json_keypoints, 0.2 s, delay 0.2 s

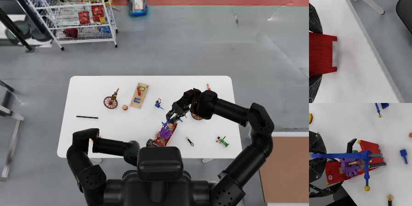R 380 -67 195, -27 41 -87, -80 -60 -3, 8. L 274 -15 37, 43 -25 -87, 50 86 0, 74. Camera 29 1 1346, 37 1 -93, 1 -100 -1
{"right": {"points": [412.6, -115.7, 300.2, 391.1, -58.6, 195.9, 369.0, -75.2, 195.0]}, "left": {"points": [221.3, 14.6, 140.9, 297.2, 25.2, 37.3, 249.8, -56.0, 36.9]}}

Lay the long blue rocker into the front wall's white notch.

{"right": {"points": [380.5, -94.4, 282.7, 338.1, -49.9, 179.1, 326.6, -66.2, 178.7]}, "left": {"points": [221.1, 14.6, 140.8, 286.8, 7.5, 37.2, 260.2, -38.2, 36.9]}}
